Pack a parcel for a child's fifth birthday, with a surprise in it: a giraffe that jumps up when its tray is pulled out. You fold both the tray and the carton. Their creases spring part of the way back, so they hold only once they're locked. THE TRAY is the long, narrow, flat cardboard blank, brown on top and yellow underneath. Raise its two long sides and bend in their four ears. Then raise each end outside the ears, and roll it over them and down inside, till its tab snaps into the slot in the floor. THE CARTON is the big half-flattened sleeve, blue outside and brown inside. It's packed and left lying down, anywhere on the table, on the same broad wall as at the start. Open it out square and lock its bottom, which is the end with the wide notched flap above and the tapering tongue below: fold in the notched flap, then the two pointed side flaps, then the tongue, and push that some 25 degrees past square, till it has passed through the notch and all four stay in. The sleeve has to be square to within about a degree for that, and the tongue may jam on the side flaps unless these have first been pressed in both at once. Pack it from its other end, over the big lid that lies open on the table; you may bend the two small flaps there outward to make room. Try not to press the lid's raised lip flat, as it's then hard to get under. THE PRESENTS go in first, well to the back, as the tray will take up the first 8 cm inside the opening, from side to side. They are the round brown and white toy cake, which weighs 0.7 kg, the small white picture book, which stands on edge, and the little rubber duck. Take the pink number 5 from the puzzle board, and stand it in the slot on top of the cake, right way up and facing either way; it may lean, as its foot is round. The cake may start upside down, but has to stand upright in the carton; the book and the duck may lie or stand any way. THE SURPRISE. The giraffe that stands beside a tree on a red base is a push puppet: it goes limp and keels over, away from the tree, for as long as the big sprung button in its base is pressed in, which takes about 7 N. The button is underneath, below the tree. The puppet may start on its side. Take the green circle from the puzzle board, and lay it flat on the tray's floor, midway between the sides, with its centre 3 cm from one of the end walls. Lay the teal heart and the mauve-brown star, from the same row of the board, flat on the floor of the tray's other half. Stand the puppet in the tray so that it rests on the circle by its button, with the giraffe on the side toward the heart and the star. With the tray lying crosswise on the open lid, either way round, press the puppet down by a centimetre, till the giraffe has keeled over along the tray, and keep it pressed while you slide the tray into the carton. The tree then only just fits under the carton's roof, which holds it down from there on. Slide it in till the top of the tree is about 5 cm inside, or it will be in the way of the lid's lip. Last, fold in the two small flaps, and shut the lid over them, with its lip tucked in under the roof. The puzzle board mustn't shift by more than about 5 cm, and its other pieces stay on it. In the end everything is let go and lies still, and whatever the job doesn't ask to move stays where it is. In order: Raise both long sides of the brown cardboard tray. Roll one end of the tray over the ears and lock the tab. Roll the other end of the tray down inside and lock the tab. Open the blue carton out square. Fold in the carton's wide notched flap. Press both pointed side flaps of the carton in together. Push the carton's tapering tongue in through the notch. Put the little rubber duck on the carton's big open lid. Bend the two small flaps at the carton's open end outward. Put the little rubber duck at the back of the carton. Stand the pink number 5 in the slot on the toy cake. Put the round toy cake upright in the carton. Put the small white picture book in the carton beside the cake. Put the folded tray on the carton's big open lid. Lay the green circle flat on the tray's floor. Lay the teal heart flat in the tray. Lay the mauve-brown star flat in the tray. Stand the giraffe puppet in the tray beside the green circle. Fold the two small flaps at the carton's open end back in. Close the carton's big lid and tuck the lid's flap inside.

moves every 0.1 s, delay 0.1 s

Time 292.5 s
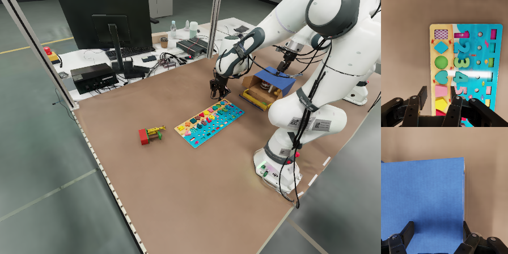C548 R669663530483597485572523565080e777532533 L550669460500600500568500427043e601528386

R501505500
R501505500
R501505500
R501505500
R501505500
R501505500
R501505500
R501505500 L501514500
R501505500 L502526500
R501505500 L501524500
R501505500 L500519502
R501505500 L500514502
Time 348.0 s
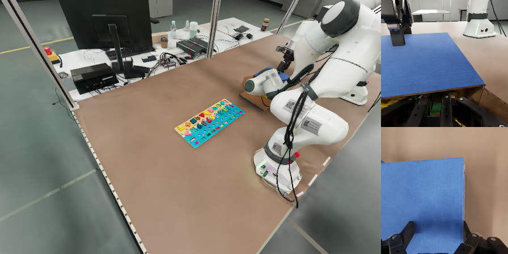C548 R669663530483597485572523565080e777532533 L659675499577541549553500415015e640546411

R502505500 L503501501
R502505500 L503501501
R502505500 L503501501
R502505500 L503501501
R502505500 L503501501
R502505500 L503501501
R502505500 L503501501
R502505500 L504500502
R502505500 L506501504
R502505500 L506501504
R502505500 L505501503
R502505500 L504501501
R502505500 L504501501
R502505500 L503501501
R502505500 L503501501
R502505500 L503501501
R502505500 L503501501
R502505500 L503501501
R502505500 L503501501
R502505500 L503501501
R502505500 L503501501
R502505500 L503501501
R502505500 L503501501500500500514
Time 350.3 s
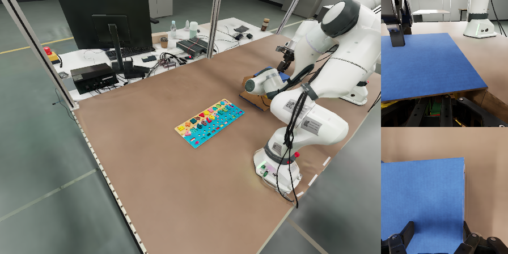C548 R669663530483597485572523565080e777532533 L660675499577541549553500415015e640546411

R502505500 L503501500
R502505500 L502501500500500500509
R502505500 L503497501
R502505500 L496496497501501499495e507502498
R502505500 L490496493e506502498
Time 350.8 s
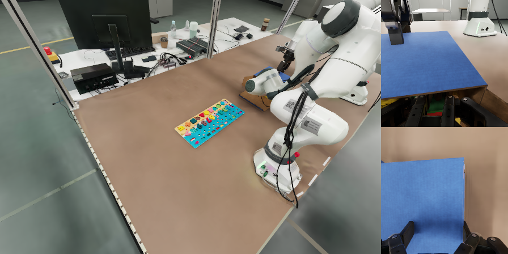C548 R669663530483597485572523565080e777532533 L659676499577542549554500416024e640546411

R502505500 L487496490
R502505500 L488496491
R502505500 L483494490
R502505500 L479493486
R502505500 L478491483500499500509e495491491
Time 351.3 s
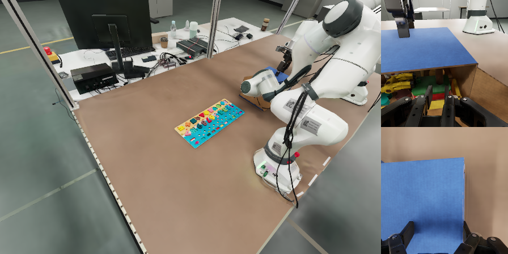C548 R669663530483597485572523565080e777532533 L650676493577542548553500415024e640544409

R502505500 L480491482498498502509e497488485
R502505500 L486493478494494508535
R502505500 L488494476491491512527
R502505500 L490493473490490514540
R502505500 L489494473490490514540
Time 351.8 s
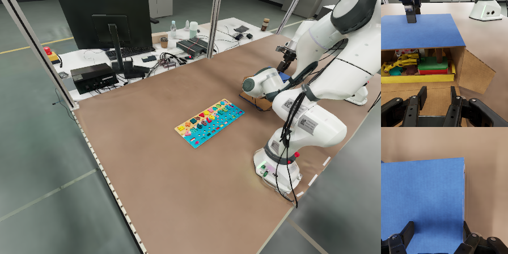C548 R669663530483597485572523565080e777532533 L640675482564558550562499421048e635536399

R502505500 L494495486494494508535
R502505500 L503495497499498501527
R502505500 L502498504501500498518
R502505500 L503499502501500498509
R502505500 L505496503
